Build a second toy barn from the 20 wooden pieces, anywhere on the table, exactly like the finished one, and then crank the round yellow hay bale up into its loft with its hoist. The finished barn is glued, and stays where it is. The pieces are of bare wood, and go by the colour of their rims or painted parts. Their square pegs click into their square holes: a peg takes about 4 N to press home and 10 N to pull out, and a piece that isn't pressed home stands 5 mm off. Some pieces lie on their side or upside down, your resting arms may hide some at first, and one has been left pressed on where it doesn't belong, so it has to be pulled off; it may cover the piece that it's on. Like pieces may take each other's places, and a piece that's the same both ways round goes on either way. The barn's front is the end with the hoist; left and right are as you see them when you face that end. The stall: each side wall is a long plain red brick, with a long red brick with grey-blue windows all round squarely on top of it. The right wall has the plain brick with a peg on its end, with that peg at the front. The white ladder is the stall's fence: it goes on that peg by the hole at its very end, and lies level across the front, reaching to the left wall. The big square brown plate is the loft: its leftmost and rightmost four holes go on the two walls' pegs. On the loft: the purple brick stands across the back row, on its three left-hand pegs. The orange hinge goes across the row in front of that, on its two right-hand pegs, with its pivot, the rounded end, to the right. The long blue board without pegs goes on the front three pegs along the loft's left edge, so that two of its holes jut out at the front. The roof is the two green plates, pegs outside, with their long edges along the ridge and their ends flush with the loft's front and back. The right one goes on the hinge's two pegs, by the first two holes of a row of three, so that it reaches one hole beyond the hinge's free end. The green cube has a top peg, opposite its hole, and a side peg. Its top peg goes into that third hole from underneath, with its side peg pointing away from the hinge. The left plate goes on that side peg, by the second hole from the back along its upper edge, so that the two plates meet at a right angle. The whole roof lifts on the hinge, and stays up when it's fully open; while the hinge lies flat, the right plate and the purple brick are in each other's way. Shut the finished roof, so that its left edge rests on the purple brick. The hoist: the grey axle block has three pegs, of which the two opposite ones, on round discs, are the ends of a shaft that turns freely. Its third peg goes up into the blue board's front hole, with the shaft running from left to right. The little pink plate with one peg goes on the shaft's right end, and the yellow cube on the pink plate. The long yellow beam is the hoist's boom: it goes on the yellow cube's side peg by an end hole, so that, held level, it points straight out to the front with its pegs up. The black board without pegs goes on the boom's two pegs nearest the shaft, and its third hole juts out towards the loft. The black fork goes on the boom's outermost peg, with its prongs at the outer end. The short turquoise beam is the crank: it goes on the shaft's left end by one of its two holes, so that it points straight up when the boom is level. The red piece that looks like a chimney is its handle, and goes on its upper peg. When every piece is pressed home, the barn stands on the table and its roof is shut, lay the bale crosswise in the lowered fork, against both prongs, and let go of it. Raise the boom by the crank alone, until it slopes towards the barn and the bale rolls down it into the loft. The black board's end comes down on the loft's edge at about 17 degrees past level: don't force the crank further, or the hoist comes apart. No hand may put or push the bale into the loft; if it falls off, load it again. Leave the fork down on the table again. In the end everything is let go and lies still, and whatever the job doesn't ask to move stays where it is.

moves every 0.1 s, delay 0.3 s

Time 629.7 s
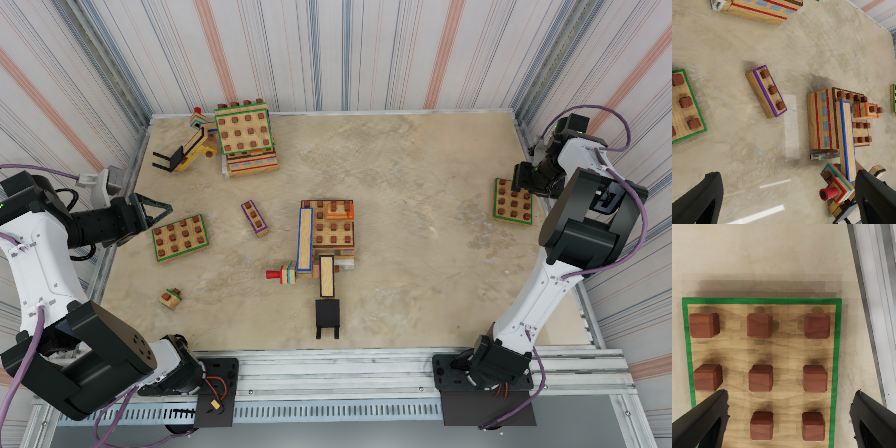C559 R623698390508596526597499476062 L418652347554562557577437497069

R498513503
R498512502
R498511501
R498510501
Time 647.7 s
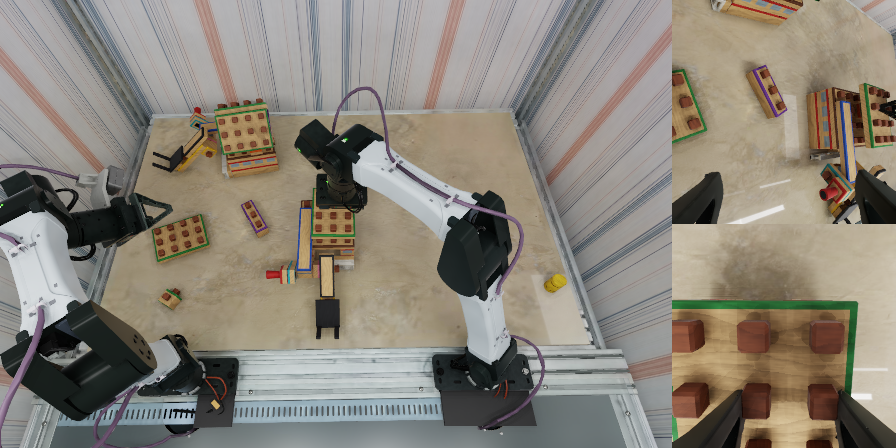C559 R504675366499597524600501501045 L418652347554562557577437497069

R518559469474499484490
R516557472473500485490
R520560468473500486490
R523561465474500487490
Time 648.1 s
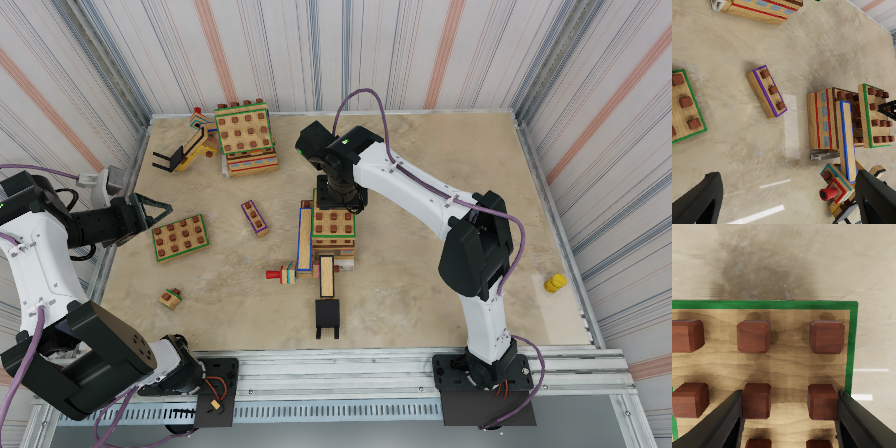C559 R504675366499597525600501501045 L418652347554562557577437497069

R523561465475500487490
R522560464477499487490
R522560464476500485490
R522560465475500484490
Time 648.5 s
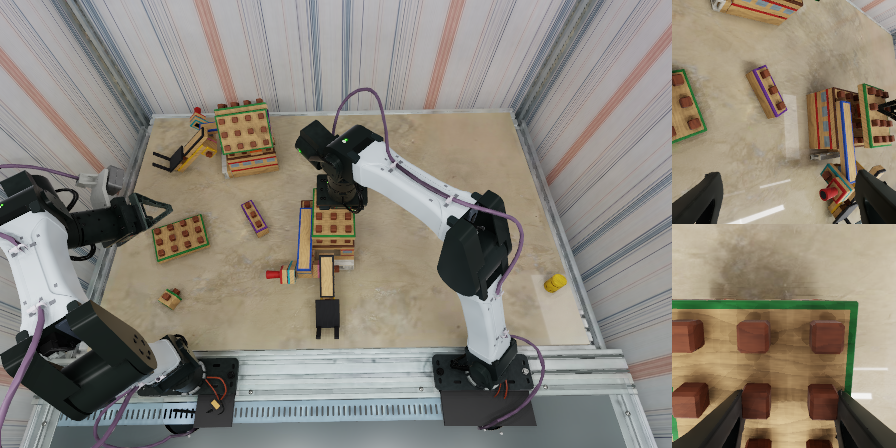C559 R504675366498597525600502501045 L418652347554562557577437497069

R522561465475500484490
R522561465475499484490
R522561465475499483490
R522561465475499483490
